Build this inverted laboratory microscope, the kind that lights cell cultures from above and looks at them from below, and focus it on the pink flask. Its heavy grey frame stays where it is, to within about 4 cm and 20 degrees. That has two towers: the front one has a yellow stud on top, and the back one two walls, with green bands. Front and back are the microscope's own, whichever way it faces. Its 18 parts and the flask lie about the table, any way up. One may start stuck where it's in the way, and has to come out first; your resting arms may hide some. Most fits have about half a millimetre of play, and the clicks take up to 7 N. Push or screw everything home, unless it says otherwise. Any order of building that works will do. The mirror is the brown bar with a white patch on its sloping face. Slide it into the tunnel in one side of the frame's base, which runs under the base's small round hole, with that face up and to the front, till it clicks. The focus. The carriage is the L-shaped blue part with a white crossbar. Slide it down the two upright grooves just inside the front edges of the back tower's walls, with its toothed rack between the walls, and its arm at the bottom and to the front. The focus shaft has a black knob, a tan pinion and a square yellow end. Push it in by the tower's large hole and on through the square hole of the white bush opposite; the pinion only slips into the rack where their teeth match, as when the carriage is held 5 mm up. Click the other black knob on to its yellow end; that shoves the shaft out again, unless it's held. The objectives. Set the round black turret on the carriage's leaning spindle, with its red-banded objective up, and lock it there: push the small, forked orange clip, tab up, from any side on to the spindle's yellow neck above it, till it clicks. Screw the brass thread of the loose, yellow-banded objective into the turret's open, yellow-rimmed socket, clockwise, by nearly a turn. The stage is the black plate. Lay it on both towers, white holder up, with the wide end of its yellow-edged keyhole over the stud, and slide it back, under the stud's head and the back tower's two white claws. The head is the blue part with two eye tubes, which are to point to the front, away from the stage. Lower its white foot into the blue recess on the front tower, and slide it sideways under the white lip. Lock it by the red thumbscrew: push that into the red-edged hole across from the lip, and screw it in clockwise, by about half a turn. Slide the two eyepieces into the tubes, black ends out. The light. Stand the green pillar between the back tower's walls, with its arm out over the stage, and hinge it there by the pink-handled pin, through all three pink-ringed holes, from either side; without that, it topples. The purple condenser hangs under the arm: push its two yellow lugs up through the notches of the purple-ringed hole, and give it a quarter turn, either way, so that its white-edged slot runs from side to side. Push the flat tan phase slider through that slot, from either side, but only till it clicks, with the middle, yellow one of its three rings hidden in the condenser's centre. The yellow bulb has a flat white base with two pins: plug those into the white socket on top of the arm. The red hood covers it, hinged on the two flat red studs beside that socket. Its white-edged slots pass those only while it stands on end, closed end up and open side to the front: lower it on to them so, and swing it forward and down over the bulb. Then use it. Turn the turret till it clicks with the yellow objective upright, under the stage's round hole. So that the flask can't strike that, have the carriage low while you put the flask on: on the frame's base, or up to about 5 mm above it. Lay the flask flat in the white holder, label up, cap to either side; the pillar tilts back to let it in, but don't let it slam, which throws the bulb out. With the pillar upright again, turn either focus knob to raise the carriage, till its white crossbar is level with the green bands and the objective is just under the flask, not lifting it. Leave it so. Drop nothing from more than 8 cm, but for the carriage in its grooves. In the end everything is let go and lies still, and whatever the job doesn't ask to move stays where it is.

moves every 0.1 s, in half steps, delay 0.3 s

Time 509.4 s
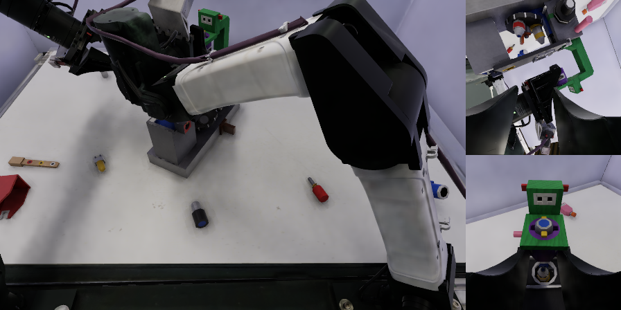C549 R489572378542502591591501458038 L455574372572568513521462590034

R500510500499498497517 L434572476493482558500
R500510500499498497516 L428572475492480560500
R501514503 L423572476494482560500
R498516495496492494500 L418572473494480560500
R493516482496486494500 L412570471495480563500
